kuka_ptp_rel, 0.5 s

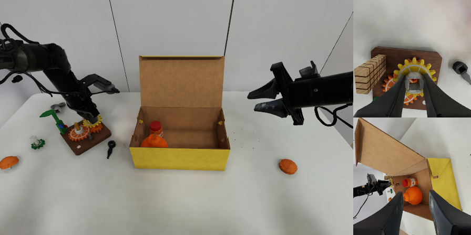R joints -11 93 -54 72 53 -33, 385 -215 197, 50 66 -55, -19 -54 -82, 35. L joints 0 125 -100 -5 60 40, 468 268 74, 11 -9 -99, -64 -77 0, 23. Camera 15 -16 491, 73 1 -68, -1 -100 -2

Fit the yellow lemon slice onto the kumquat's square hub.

R: GRIP(34.5)
L: PTP_REL {A1 -0.06, A2 0.66, A3 0.52, A4 0.00, A5 -0.50, A6 1.38}
L: GRIP(0.0)
